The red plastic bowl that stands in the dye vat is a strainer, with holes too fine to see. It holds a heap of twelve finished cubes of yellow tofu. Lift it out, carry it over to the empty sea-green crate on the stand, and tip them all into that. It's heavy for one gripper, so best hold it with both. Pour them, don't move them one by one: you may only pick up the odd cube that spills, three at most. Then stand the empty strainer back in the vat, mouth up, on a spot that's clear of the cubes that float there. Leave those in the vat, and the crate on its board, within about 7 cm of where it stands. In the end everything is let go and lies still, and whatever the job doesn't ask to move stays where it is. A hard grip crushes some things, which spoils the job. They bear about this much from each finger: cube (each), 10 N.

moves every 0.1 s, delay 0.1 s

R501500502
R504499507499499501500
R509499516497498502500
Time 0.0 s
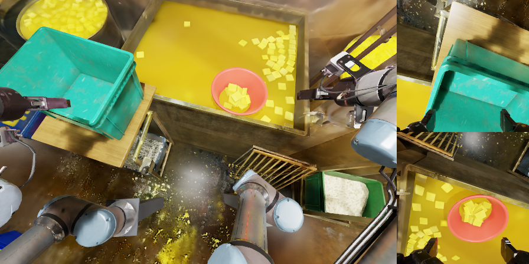C570 R596613323494588548400497493088 L394609312499586551400500497088

R515499528495497503500
R521501541493495504500
R527505554490494505500
R532512567489493506500
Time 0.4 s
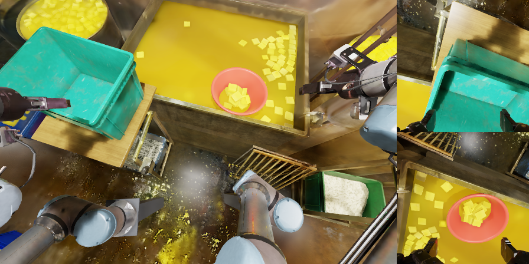C570 R599612329491589544401495491088 L394609312499586551400500497088

R536521579487491507500
R537533590486490508500
R537546598484490508500
R534561605483489508500
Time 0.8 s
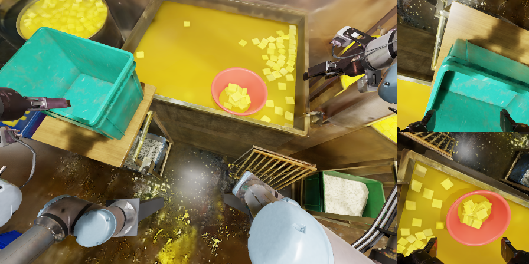C570 R607617347483593534402488485088 L394609312499586551400500497088

R525552581487492506500
R521565583487491506500
R517578584486491507500
R514594590485490507500
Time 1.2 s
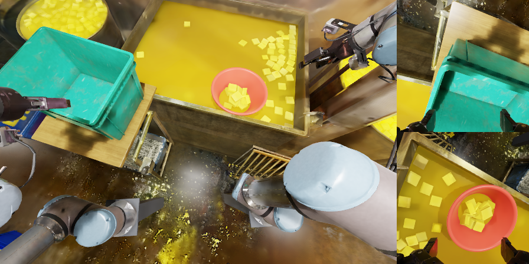C570 R614630369475595521404479480088 L394609312499586551400500497088

R510578571488492506500
R505589570487491505500
R500597566487491505500
R496608566487491505500
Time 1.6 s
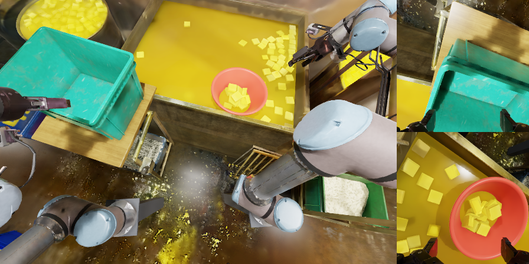C570 R617650388469595508407472476088 L394609312499586551400500497088

R495587550490493504500
R492589545490493504500
R490586539490494504500
R489585534491494503500
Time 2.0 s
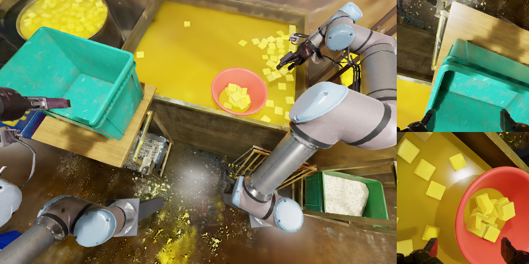C570 R617673402465594497410466473088 L394609312499586551400500497088

R489576528492495503500
R491560521494496502500
R494540513496497501500
R496524507497498501500
